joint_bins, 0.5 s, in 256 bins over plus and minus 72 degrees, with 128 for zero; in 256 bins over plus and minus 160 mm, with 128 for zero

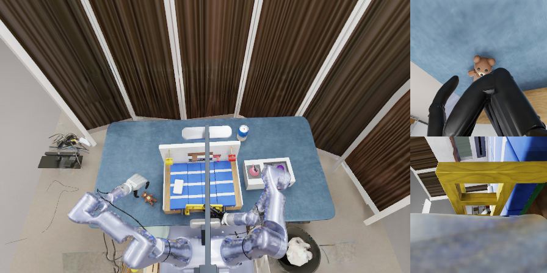R joints 75 -83 -15 -130 -38 47 -237, 214 2 143, 74 67 3, -7 12 -99, 51, tips -21 87 131, -33 128 146, -31 77 88, -46 80 76, -61 81 63. L joints -40 -63 11 -76 104 43 -18, 334 354 58, -39 -25 -89, 80 -56 -20, 57, tips 23 85 125, 42 133 141, 32 81 73, 48 82 65, 64 82 55. Camera -92 9 1389, 51 -2 -86, -3 -100 0

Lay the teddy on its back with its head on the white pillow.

141 119 127 126 149 141 119 3 128 128 128 128 128 128 128 128 128 128 128 128 128 128 128 128 128 128 128 128 128 128 137 128 128 128 128 128 128 128 128 128 128 128 128 128 128 128
